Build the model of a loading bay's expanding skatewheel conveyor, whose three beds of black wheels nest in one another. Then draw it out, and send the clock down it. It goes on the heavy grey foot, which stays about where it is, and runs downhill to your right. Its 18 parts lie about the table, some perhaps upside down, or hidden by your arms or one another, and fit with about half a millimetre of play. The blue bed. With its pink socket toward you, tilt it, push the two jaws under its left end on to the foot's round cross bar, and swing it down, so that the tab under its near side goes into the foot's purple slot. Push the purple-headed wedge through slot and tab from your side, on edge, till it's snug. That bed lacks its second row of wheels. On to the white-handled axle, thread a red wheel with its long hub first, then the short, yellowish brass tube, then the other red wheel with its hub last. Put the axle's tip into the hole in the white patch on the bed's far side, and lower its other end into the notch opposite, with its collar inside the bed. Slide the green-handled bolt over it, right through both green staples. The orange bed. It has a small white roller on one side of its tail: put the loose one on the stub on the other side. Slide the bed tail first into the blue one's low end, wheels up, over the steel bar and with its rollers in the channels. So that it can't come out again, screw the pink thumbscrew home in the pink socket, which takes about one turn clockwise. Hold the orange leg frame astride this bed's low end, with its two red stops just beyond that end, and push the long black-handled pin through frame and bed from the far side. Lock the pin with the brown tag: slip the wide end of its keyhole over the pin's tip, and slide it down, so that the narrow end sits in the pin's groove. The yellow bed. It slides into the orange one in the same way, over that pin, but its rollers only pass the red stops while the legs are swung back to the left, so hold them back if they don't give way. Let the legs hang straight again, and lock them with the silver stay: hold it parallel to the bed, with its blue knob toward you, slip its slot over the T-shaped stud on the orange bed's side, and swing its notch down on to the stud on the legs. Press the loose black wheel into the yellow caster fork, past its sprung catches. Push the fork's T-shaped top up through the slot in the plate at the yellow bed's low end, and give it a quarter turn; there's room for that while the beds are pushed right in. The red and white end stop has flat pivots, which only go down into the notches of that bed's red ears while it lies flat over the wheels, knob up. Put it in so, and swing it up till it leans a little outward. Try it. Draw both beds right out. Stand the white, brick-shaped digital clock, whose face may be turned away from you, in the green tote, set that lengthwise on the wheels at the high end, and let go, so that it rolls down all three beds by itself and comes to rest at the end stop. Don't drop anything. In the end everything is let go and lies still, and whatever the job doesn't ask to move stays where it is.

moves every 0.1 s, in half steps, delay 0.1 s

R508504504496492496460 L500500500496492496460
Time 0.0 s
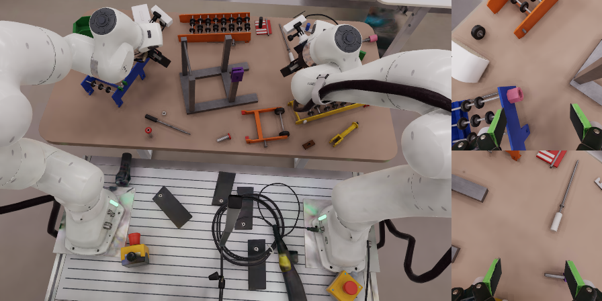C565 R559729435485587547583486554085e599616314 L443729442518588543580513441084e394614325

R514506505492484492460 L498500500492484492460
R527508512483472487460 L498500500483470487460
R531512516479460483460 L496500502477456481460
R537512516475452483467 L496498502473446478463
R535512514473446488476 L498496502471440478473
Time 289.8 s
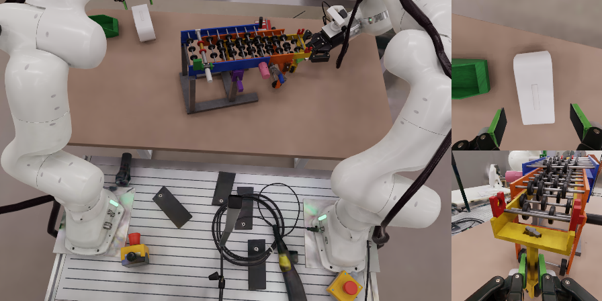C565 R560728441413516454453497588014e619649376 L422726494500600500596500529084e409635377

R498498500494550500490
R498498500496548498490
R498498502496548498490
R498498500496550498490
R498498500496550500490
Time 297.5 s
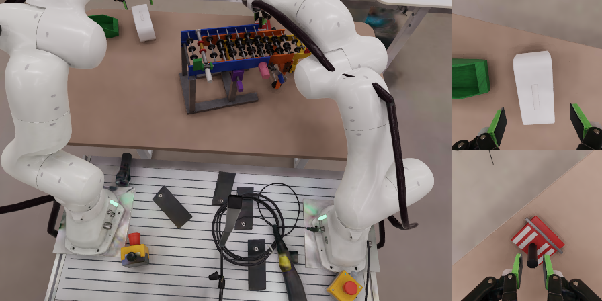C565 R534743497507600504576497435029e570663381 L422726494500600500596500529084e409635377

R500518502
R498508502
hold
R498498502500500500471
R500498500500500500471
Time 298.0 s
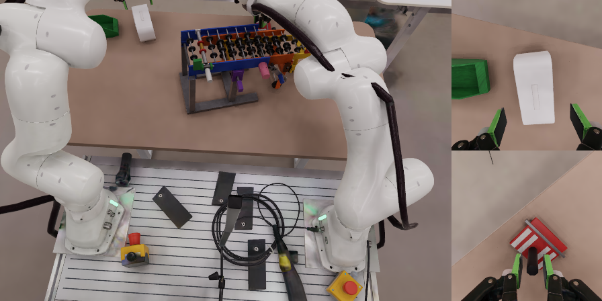C565 R534745497507600504576497435028e570664381 L422726494500600500596500529084e409635377

R500502500500500500474
R500502500500500500483
R500502500500500500486
R500502500500500500486
R500502500500500500486
hold
R500494500
R500486500
R504462496
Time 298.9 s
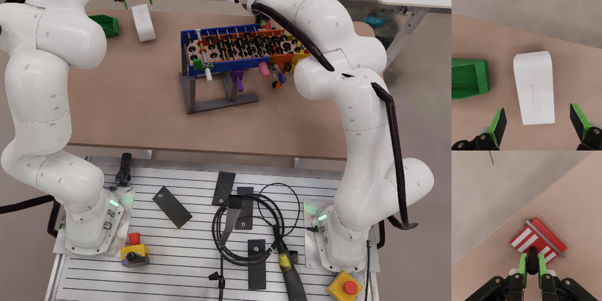C565 R533744497507600504576497435015e570662381 L422726494500600500596500529084e409635377

R507444490
R512418473498498502490
R518410461496496502490
R525396444496494502490
R528392436496494502490
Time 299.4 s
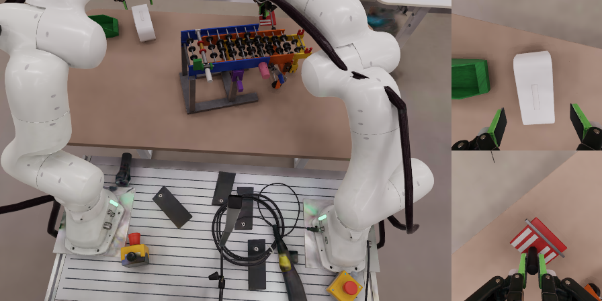C565 R537723490505600503577498437015e574650373 L422726494500600500596500529084e409635377

R532396428498496504490
R536400428498496504490
R537412420498494504490
R537418414498492504490
R540436402500492504490
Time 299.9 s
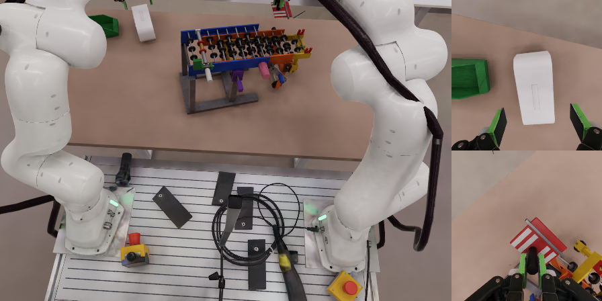C565 R545697470500600501581500441015e583630354 L422726494500600500596500529084e409635377

R546448393500494506490
R544472393500494506490
R540486400502492508490
R532504424502494506490
R525512440502496504490
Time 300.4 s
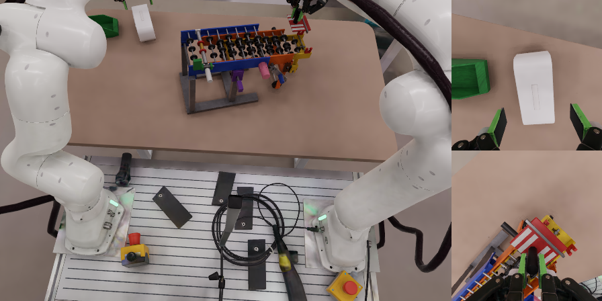C565 R555689446494600501583505445015e595618332 L422726494500600500596500529084e409635377

R512518467
R503520482502498502490
R502516496
R502510498
hold
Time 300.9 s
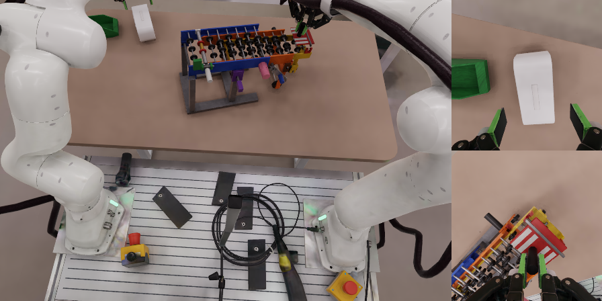C565 R558694439492600502584507447015e600617324 L422726494500600500596500529084e409635377

hold
hold
hold
hold
hold
hold
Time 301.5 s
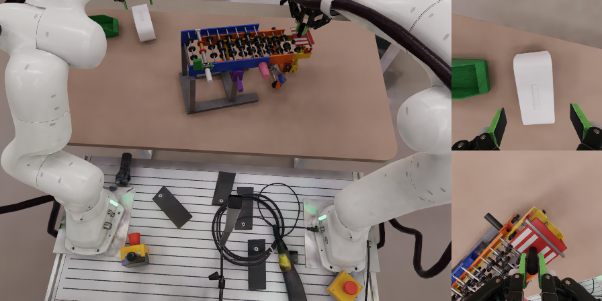C565 R558694439492600502584508447015e600617324 L422726494500600500596500529084e409635377

R500504502
R502506502498498502490
R502512504
R500514506498498502490
R498514504
R496512502
R498512500
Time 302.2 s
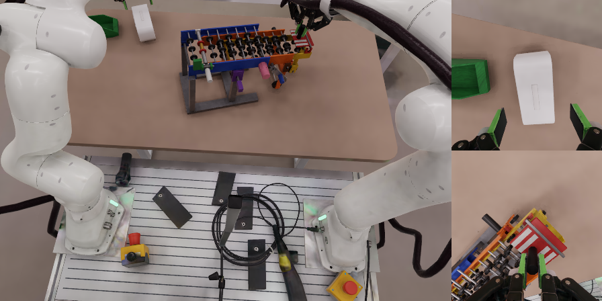C565 R558697440491600501585508448015e599617325 L422726494500600500596500529084e409635377

R498512502
R496514502
R496514502
R498512502
R498508502
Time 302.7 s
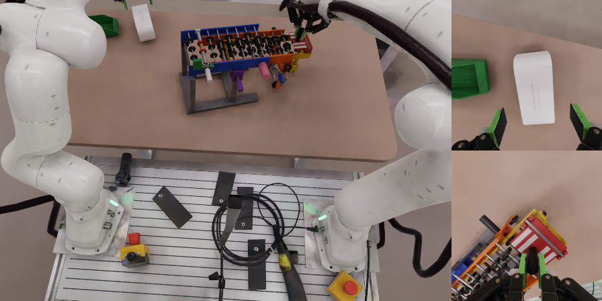C565 R557699440491600501585508448015e599617325 L422726494500600500596500529084e409635377

R498504500
R498504500
hold
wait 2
R498502502502500496490
R498504500504500492490
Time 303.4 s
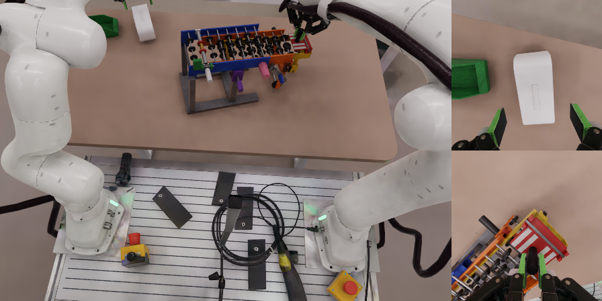C565 R557700440491600501585508448015e599617325 L422726494500600500596500529084e409635377

R496506500505500484490
R494508500505500480490
R494506500503500482490
R496504500501500486490
R498502502502500494516
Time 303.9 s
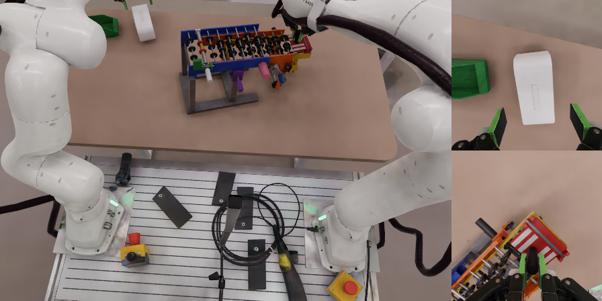C565 R556701439505600504586498449015e597617326 L422726494500600500596500529084e409635377

R500500502500502498516
R500500500500500500516
R500500500500500500508
R500500502508500494500
R502502502515500489500
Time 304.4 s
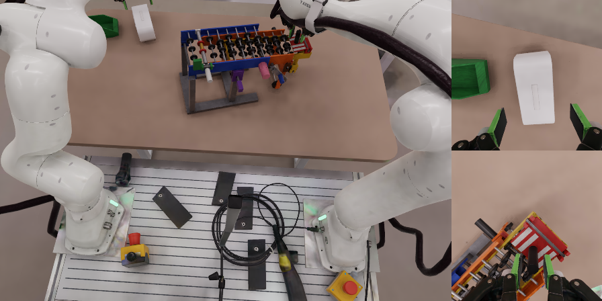C565 R556701440507600506586497448031e597617325 L422726494500600500596500529084e409635377

R502502500529500480500
R504500500537500476500
R504500500541500474500
R504502500539500476500
R508500504539498476500
